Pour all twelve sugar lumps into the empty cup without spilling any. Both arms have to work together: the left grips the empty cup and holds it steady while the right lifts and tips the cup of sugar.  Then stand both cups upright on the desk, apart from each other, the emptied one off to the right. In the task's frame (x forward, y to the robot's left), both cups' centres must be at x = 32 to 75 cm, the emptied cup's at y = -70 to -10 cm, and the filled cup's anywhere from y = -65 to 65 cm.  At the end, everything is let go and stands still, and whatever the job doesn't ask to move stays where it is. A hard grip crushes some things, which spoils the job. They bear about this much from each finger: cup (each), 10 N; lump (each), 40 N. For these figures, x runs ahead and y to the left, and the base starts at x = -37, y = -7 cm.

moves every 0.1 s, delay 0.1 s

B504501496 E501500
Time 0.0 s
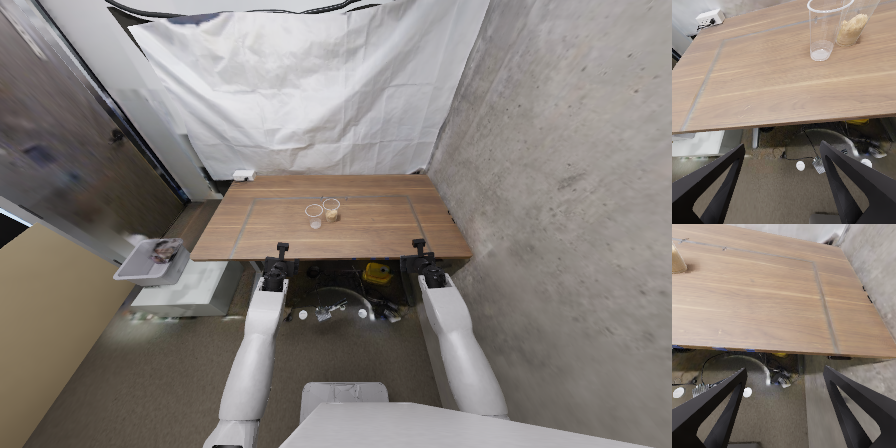C548 R593680367506561579599486504090e588651215 L450684364490563577599517499089e458651213 E500549

B509503499
L501498500 B514504500
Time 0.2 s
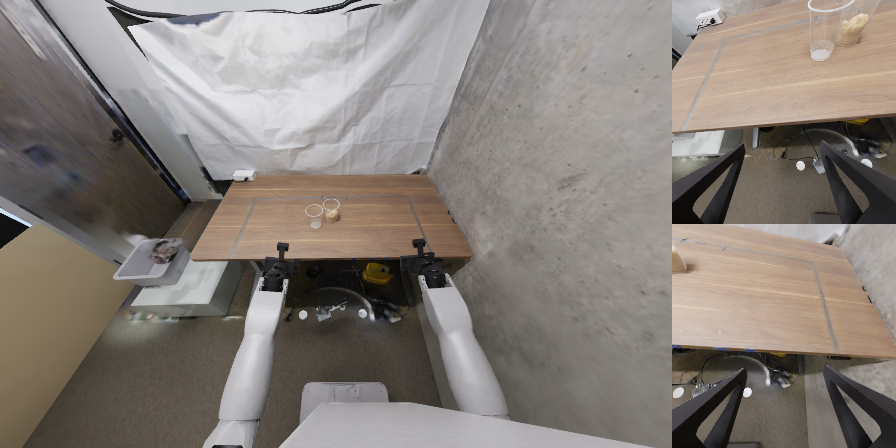C548 R593680367506561579599486504090e588651216 L450684364490563577599517499089e458651214 E500549

L502498500 B517506500
B518506500
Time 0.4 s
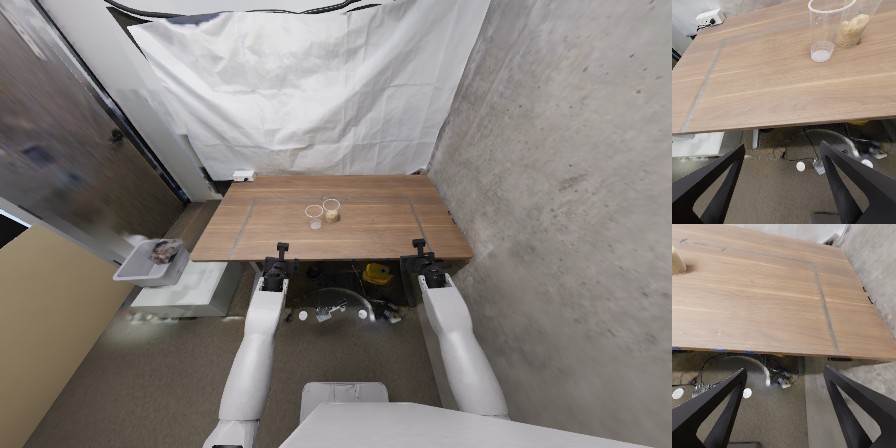C548 R593680368506561579599486504090e588651217 L450684365490563577599517499089e458651214 E500549

B519507500
B519507500
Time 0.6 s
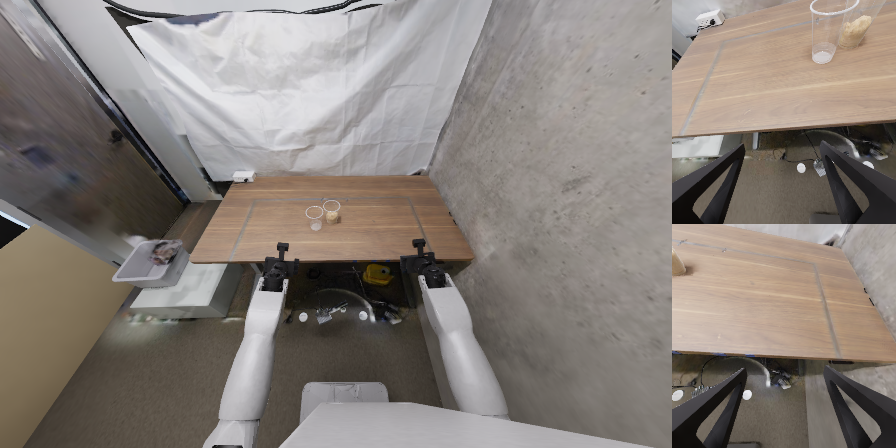C549 R587681367505561579599486505090e584652216 L444685363489563577599517500089e454652212 E500549

B519507500
B519507500
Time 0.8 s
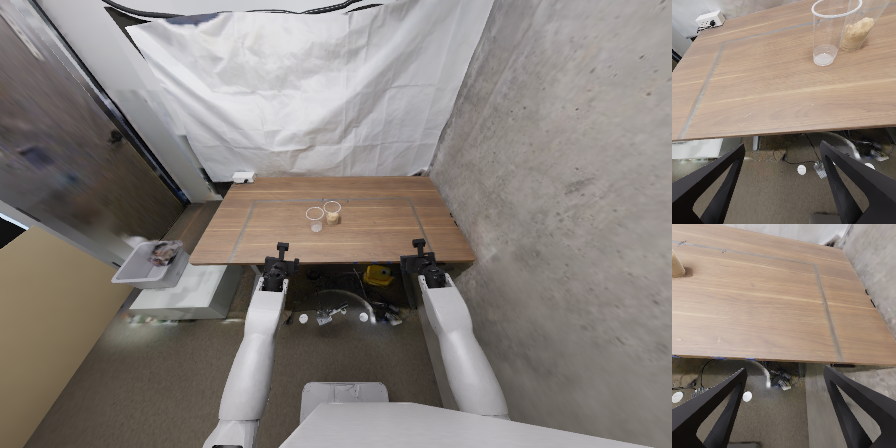C549 R584681364506561579599486503090e578652212 L441685362491562578599517498089e448652211 E500549

B518507500
B518507500
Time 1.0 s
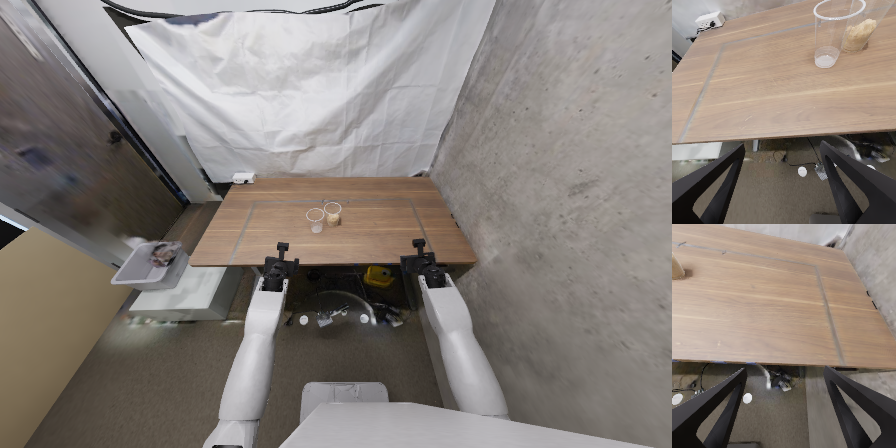C548 R585681366506561579599486504090e581652215 L443685363490562577599517499089e451652213 E500549

B518507500
B518507500
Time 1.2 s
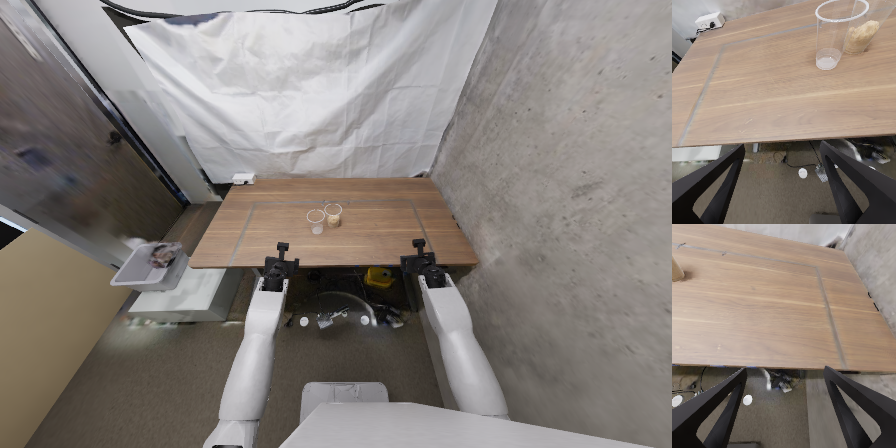C549 R589680364505561579599486504090e585651213 L446684361490562577599517499089e455651210 E500549

B519507499
B519507500
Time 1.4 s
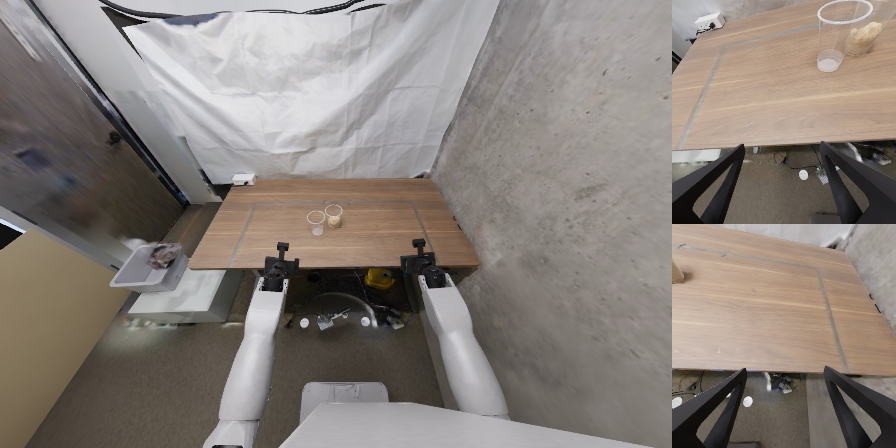C549 R586681364506561579599486504090e581652213 L444685361490562577599517499089e451653211 E500549

B519507500
B519507500
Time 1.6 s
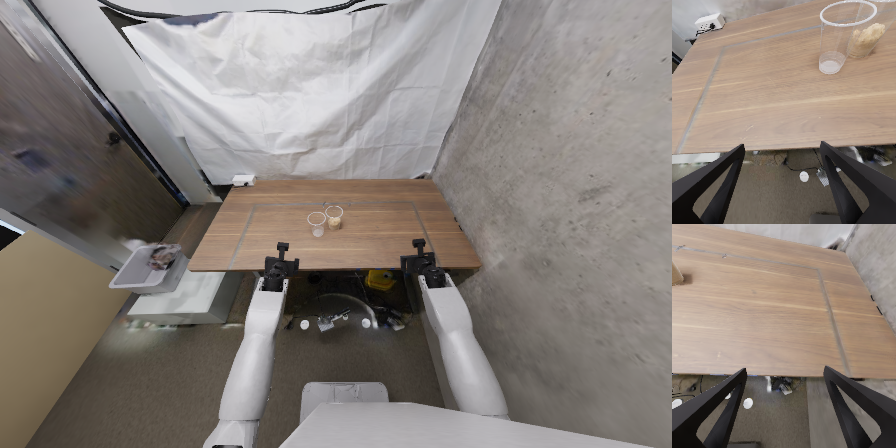C549 R585685359505561579599486504090e582656207 L443689355490562577599517500089e452656204 E500549

B518507500
B518507500
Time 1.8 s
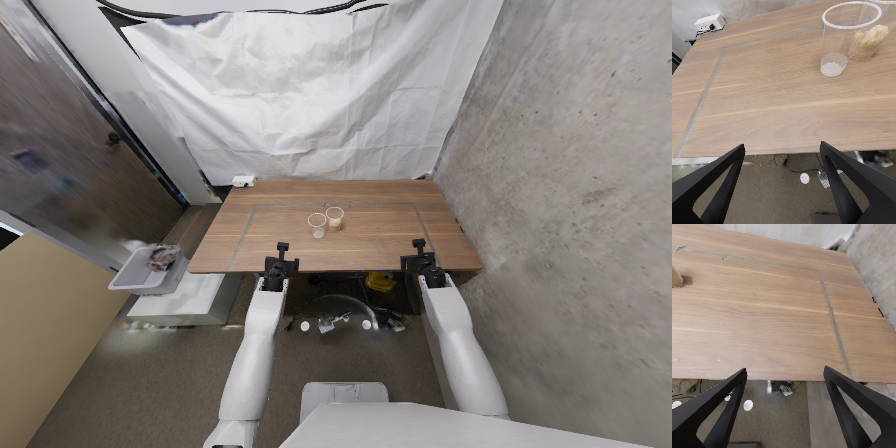C549 R587681365506561579599486504090e583651213 L445684362490562577599517499089e453652211 E500549

B518507500
B518507500
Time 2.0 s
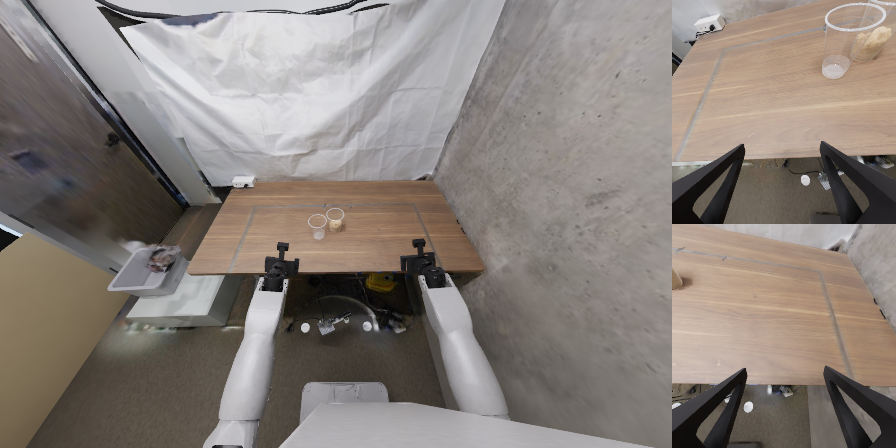C549 R585681362506561579599486504090e581651211 L443684359490562577599517499089e451652208 E500549

B519507500
B519507500
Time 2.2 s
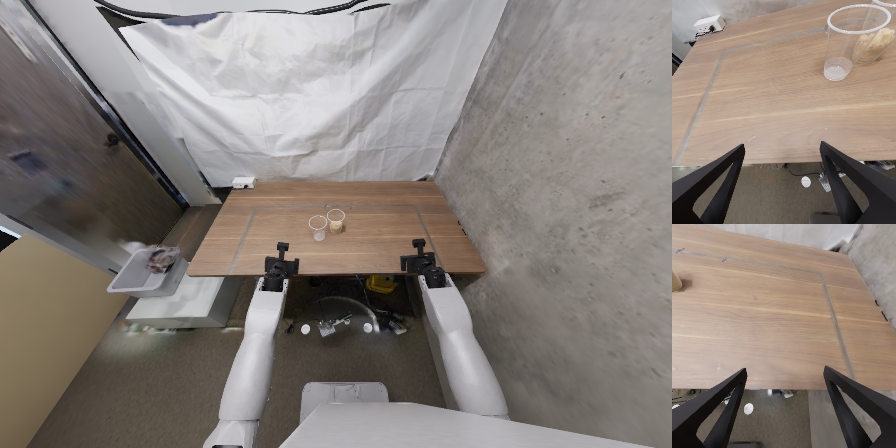C549 R587680364506561579599486504090e582651213 L444683361490562577599517499089e452651211 E500549

B519507500
B519507500
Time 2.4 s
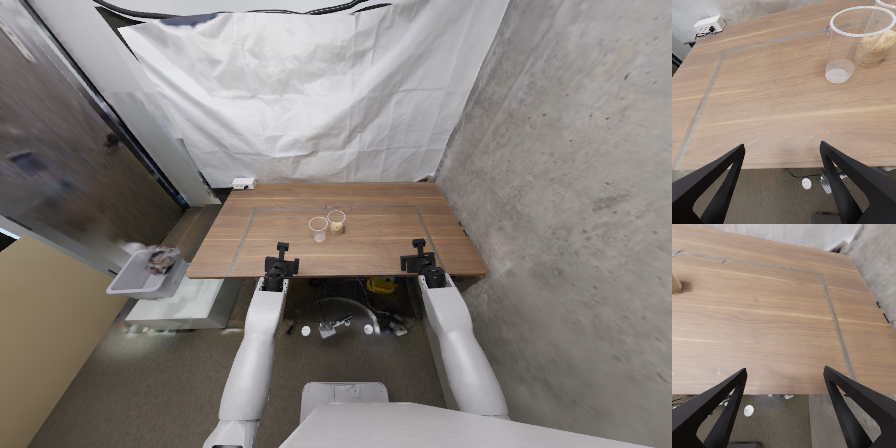C549 R586686364506561579599486503090e581656213 L443689361490562578599517499089e451657211 E500549

B519507500
B518507500
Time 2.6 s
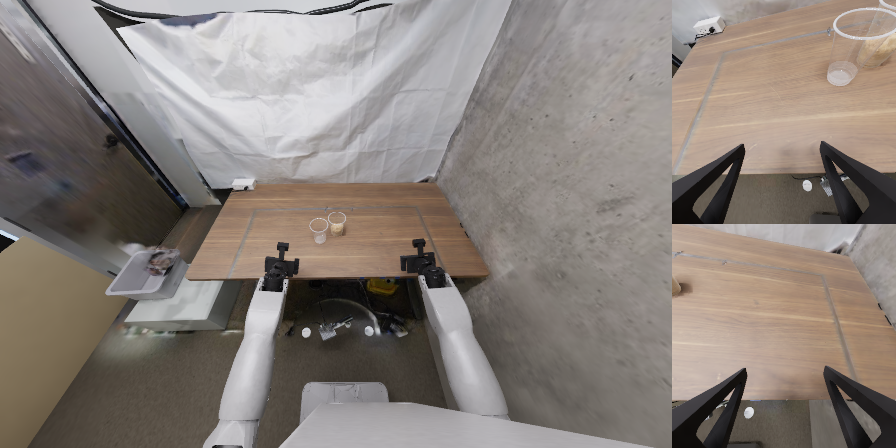C549 R587683363506561579599486504090e582654211 L444686359490562577599517499089e452654209 E500549

B518507500
B518507500
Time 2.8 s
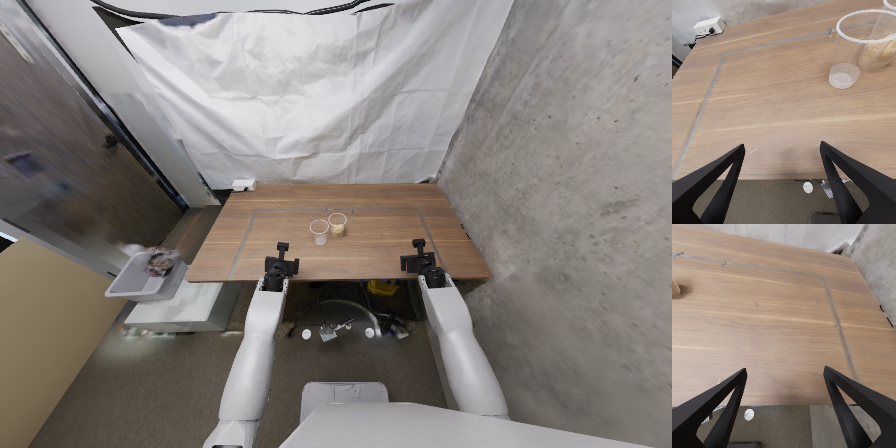C549 R587683363506561579599486504090e582654211 L444686359490562577599517499089e452654209 E500549

B518507500
B519507500
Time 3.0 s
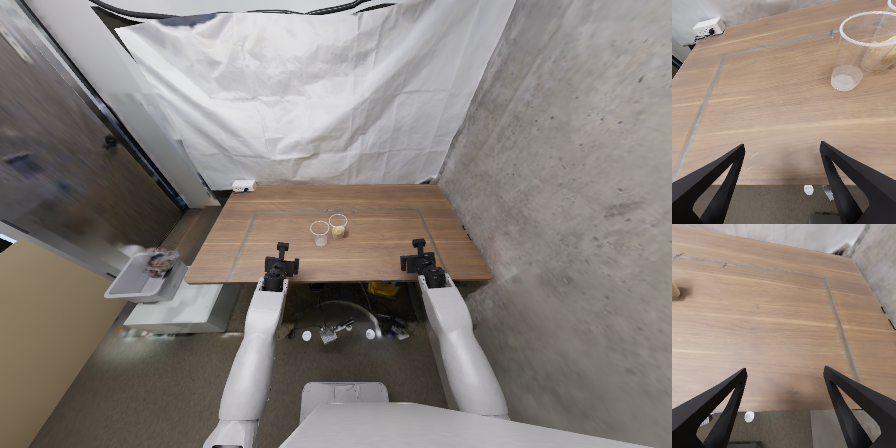C549 R584684363505561579599486505090e581655212 L442688359490562577599517500089e451655208 E500549

B519507500
B519507500
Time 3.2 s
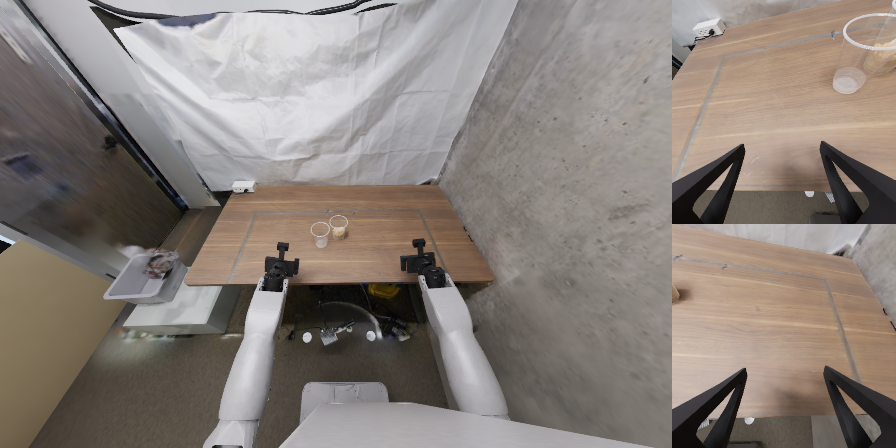C549 R587685366505561579599486505090e585656215 L445688361489562577599517501089e455656210 E500549

B519507500
B518507500
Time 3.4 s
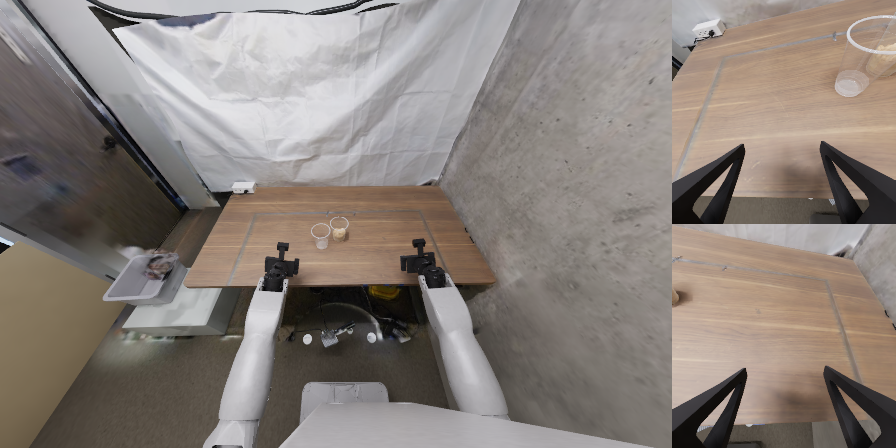C549 R585683364506561579599486503090e579653212 L442686362491562578599517499089e449654211 E500549

B518507500
B518507500
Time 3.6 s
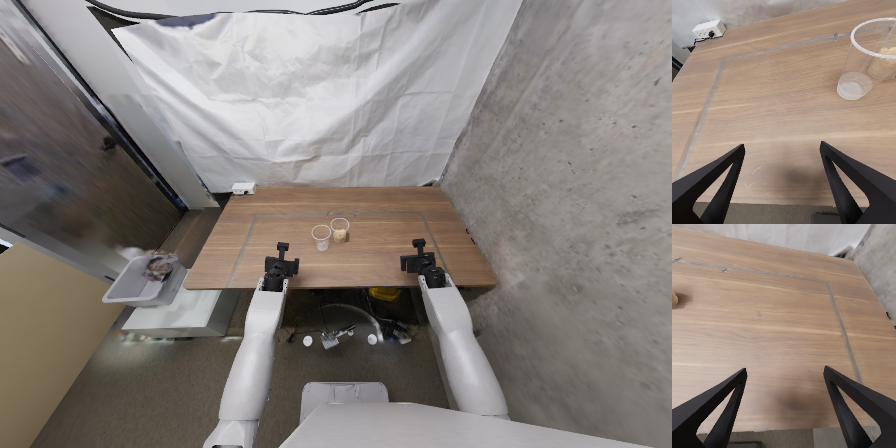C549 R587682362506561579599486504090e583652211 L445685359490562577599517499089e453653208 E500549

B518507500
B519507500
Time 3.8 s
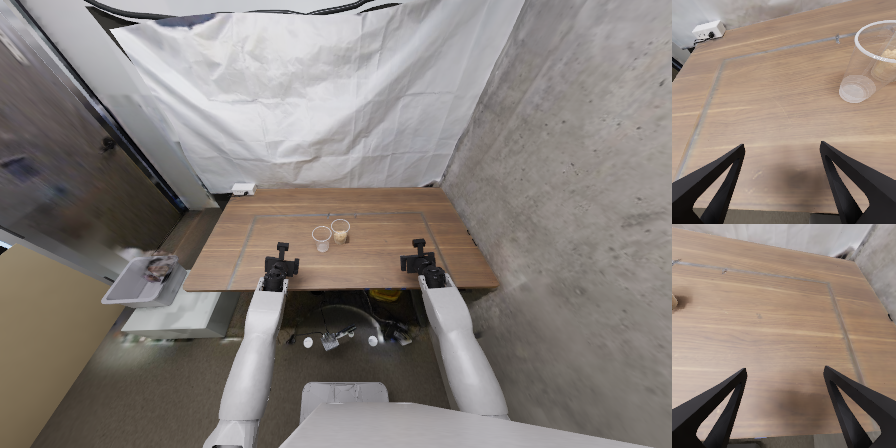C549 R588686359506561579599486504090e583656207 L445689355490562577599517499089e453657205 E500549

B519507500
B519507500
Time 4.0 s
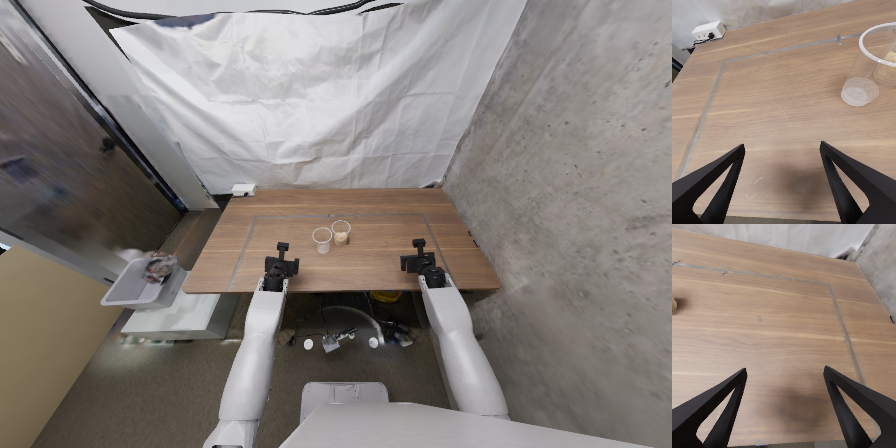C549 R584680361506561579599486503090e578651210 L441683360491562578599517498089e448651209 E500549

B519507500
B519507500
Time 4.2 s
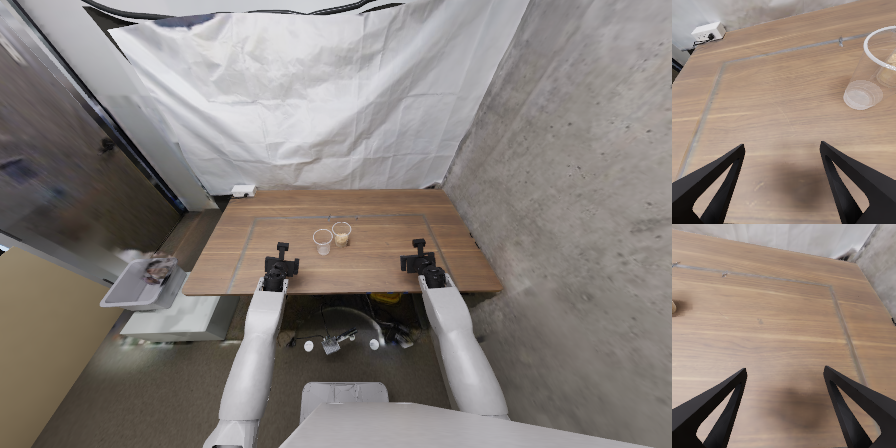C549 R585683362506561579599486503090e579654210 L443687360491562578599517498089e450654209 E500549

B518507500
B518507500
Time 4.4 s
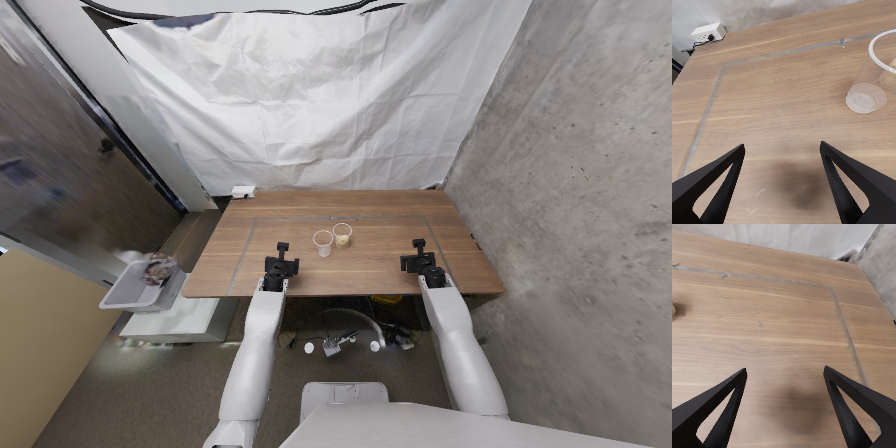C549 R588684362506561579599486503090e583655211 L446687360491562578599517499089e453655209 E500549

B518507500
B518507500
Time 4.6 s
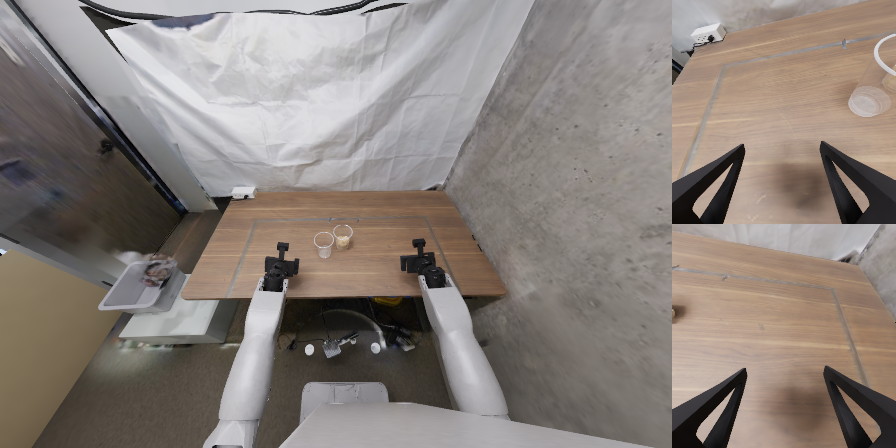C549 R586683364506561579599486504090e581654213 L444687361490562577599517499089e452654211 E500549

B514505500
B509504500
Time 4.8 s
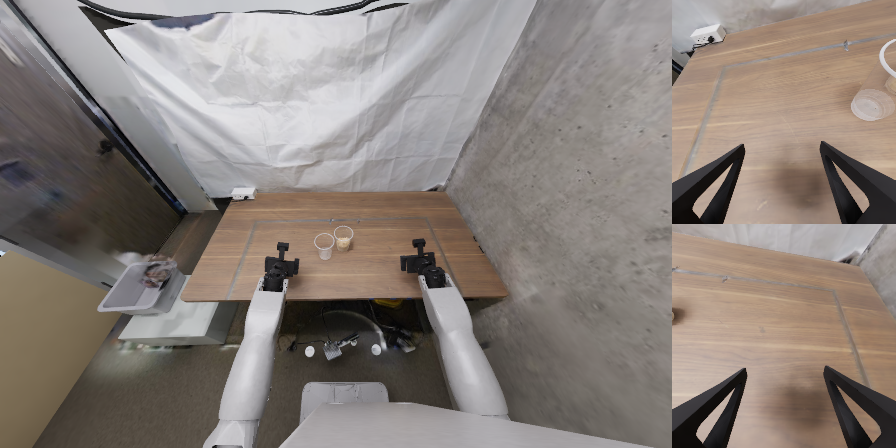C549 R589683364506561579599486504090e585654212 L447687361490562577599517499089e455654210 E500549

B505503500
hold
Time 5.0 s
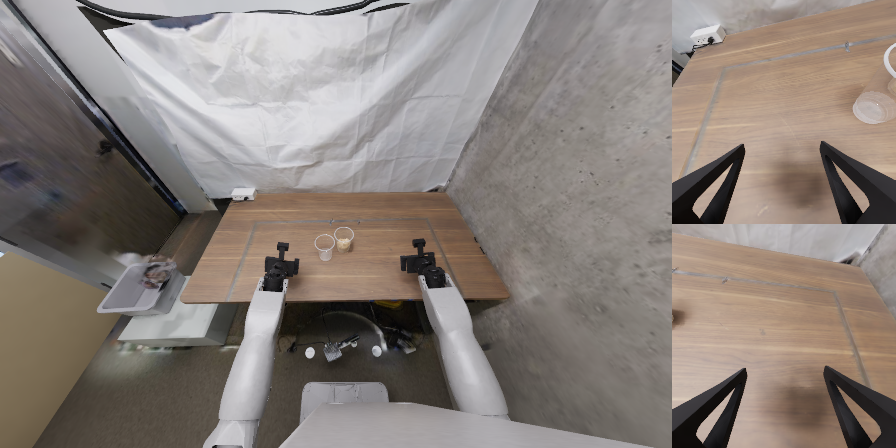C549 R589683363506561579599486504090e585654212 L447687360490562577599517499089e455654209 E500549

hold
hold
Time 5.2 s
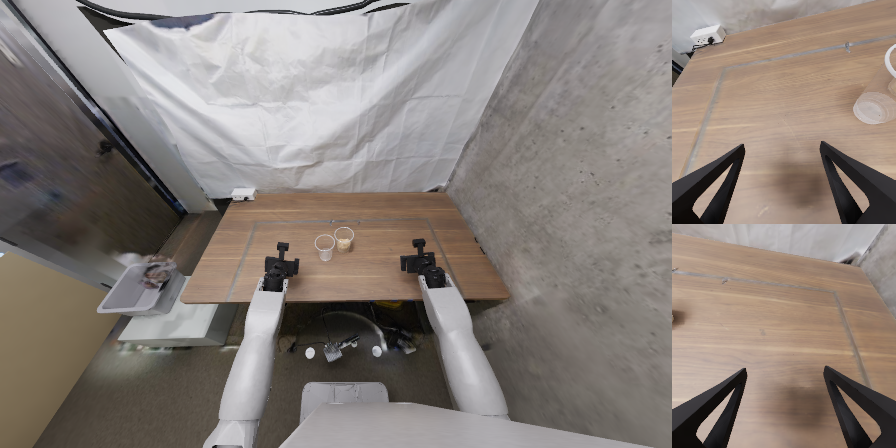C549 R589683363506561579599486504090e585654211 L447687360490562577599517499089e455654209 E500549

R490497501501496501500 L503496501501505499500
R481494503502493502500 L505493502501510497500
R464491505503487504500 L509487503503518496500
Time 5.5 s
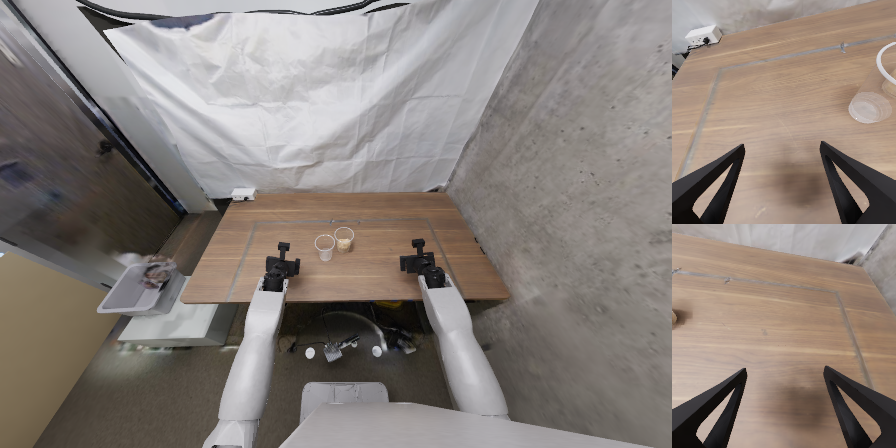C549 R584683361502562579599487508090e583653210 L449686359498563578599514491089e449653208 E500549

R454487509504483505500 L507482505504522495500
R448487511505481506500 L509482506504524495500
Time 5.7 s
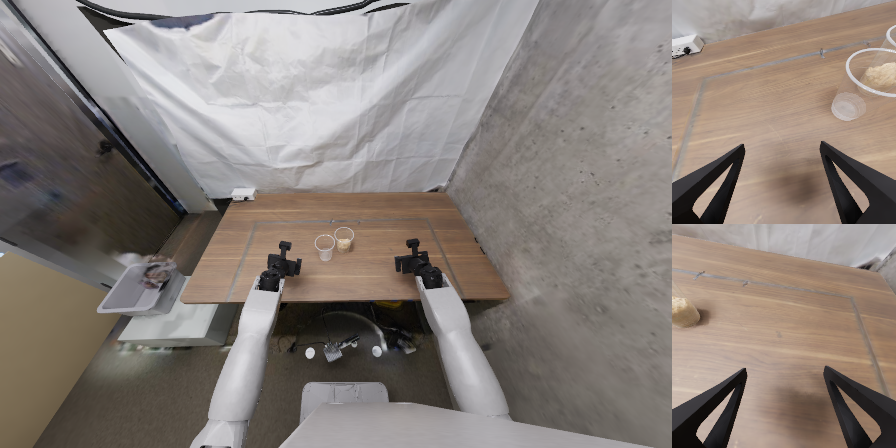C549 R573682361489560579598491520090e585653210 L451683359514560579597509476089e441652208 E500549

R450486514506481505500 L511485508504525494500
R451489516505482505500 L515487511505524494500
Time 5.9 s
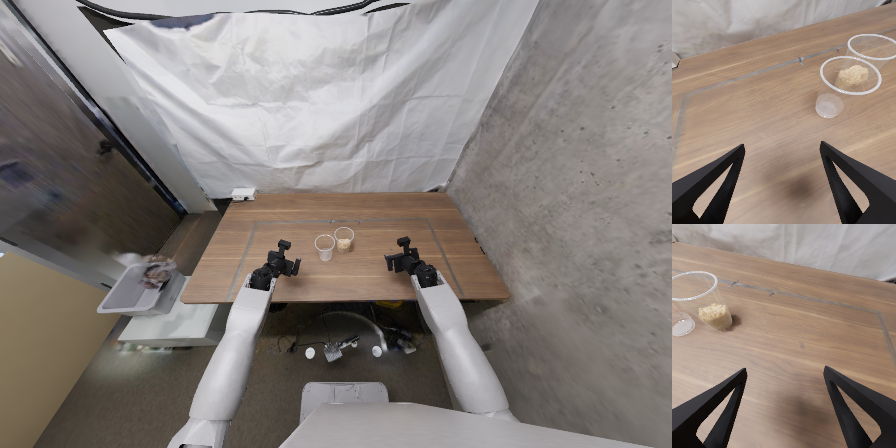C549 R559678365472555579593495536090e588653214 L456679361535556575589505455089e429649211 E500549

R450494515504483505500 L515490512505523494500
R450495518505483505500 L517493512504523494500
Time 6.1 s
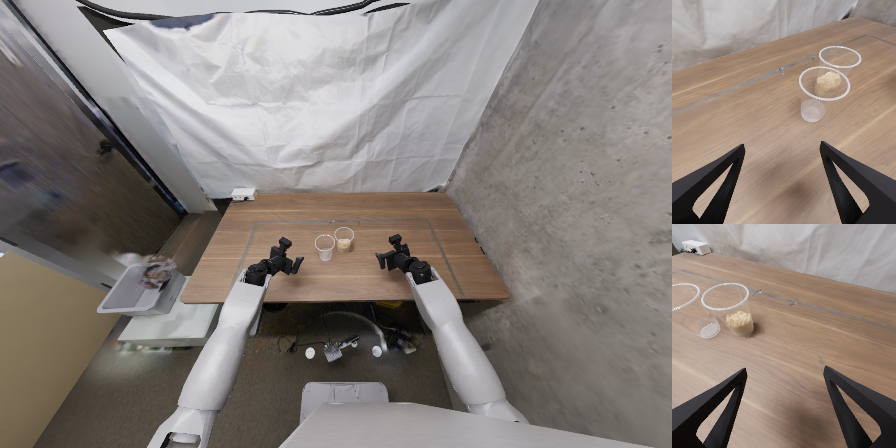C549 R552678367464552577590497544090e589652217 L459678362546553571583503444089e425647215 E500549

R448495519505483505500 L518495513504523494500
R455497517504486504500 L514495514504519495500
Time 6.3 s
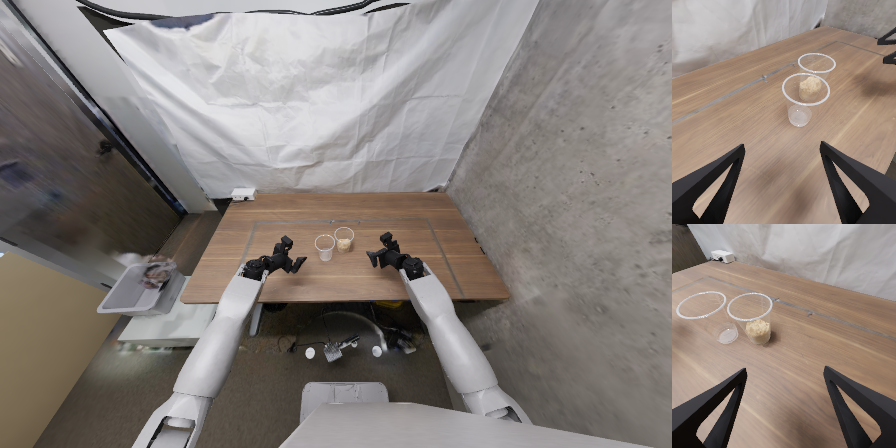C549 R540678369452548573583499556090e589652223 L464678363561549563571501430089e421645221 E500549

R463497517503488504500 L512496514504515496500
R473499513502492503500 L509498510502511497500
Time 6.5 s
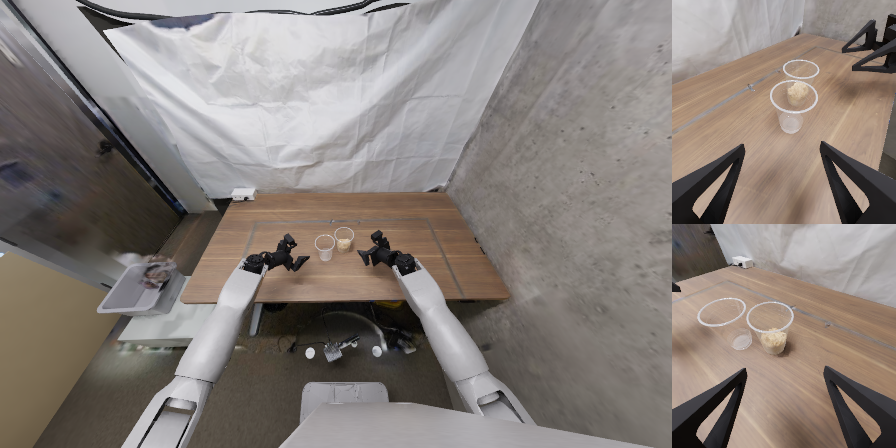C549 R532678372444545569578500563090e588651228 L467677365569545556563501422089e420644226 E500549

R482499511502495502500 L507499507501508497500
R491498505501497501500 L503498505501503498500
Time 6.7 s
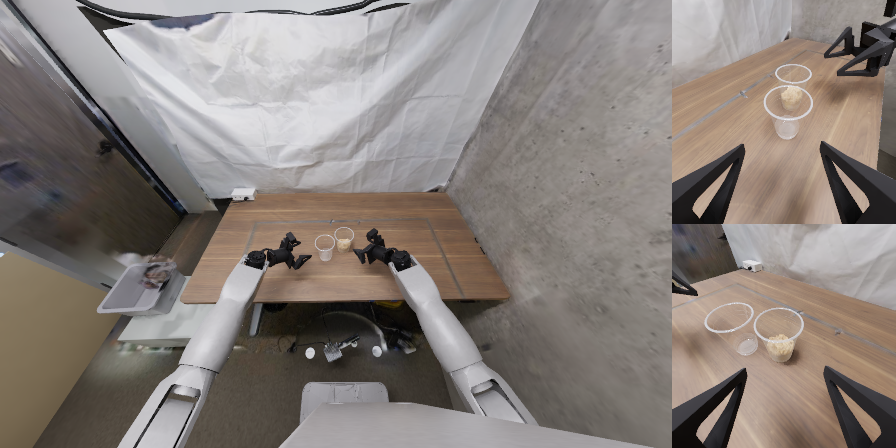C549 R529677374441543568576500565090e587651231 L470677366574543552558500418089e420643230 E500549

R496500501 L500499503
hold
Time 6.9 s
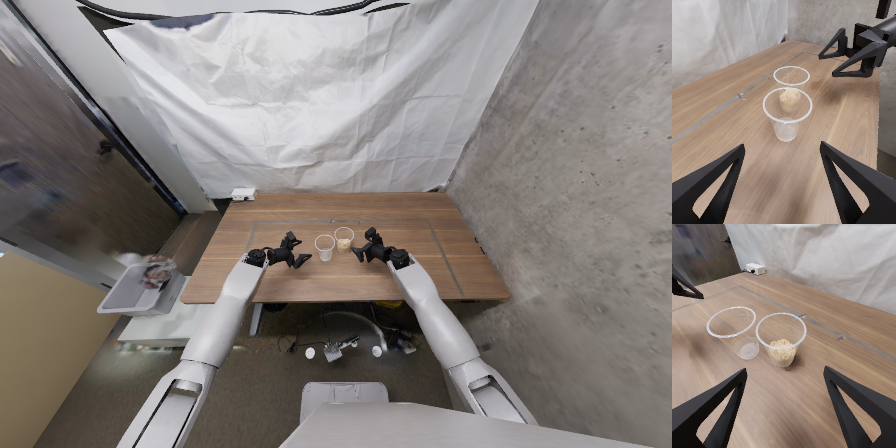C549 R528677375440543567575500567090e587650232 L469677367574543552558500418089e420643231 E500549

hold
hold
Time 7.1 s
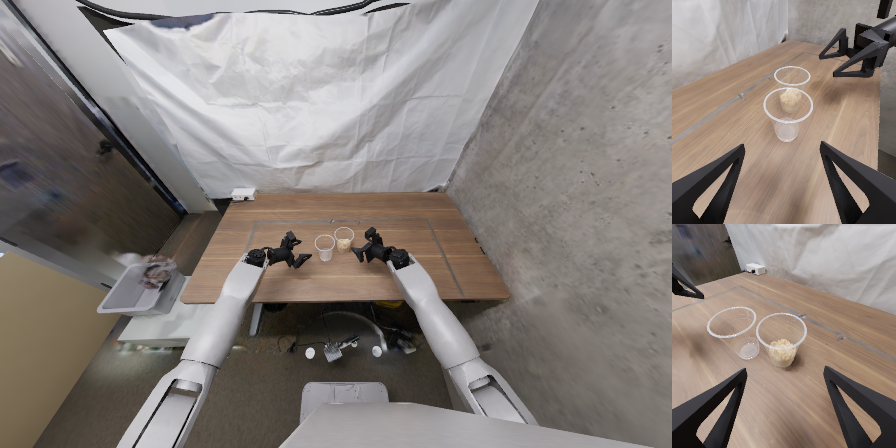C549 R528677375440543567575500567090e587650233 L469677367574543552558500418089e420643231 E500549

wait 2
R498507506501497501500 L503507502501500499500
R497515510502493503500 L507515504502500498500
R494526518503488504500 L514527507502500496500
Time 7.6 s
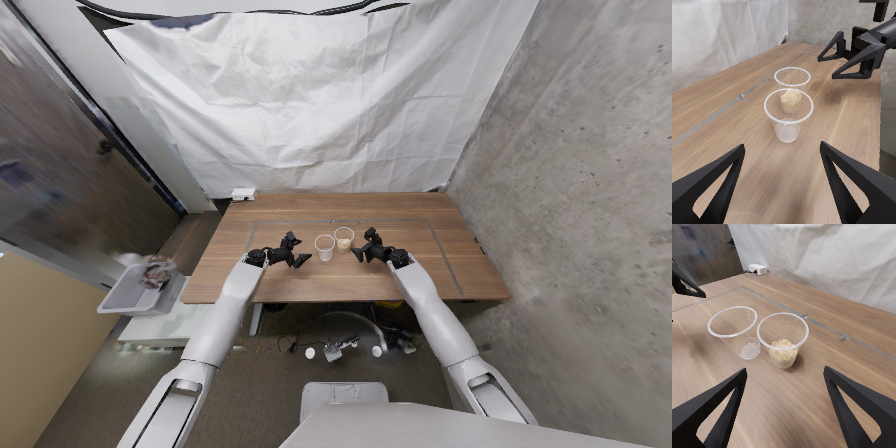C549 R526680376436541565571501570090e587650236 L469679368574541553558501418089e421644232 E500549

R492531524504484505500 L524535508503501494500
R490528527504484505500 L531535513504501492500
